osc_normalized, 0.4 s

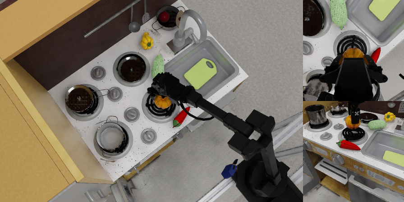R 381 84 87, -1 0 -100, -76 -65 1, 52. Camera 198 284 1070, 19 -16 -97, -62 -79 1

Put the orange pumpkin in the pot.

[0.001, 0.001, 0.008, 0.000, 0.000, 0.000, -0.69]
